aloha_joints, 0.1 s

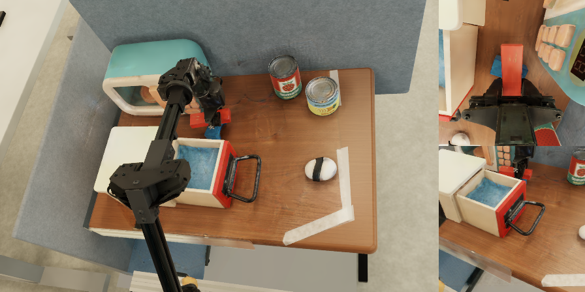R joints 9 34 -18 -3 73 87, 413 58 54, 1 0 -100, 98 21 1, 28. Camera 10 -250 744, 41 35 -85, 19 -94 -29
[0.151, 0.590, -0.313, -0.048, 1.282, 1.511, 0.58]

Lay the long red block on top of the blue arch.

[0.155, 0.600, -0.292, -0.070, 1.256, 1.520, 0.44]
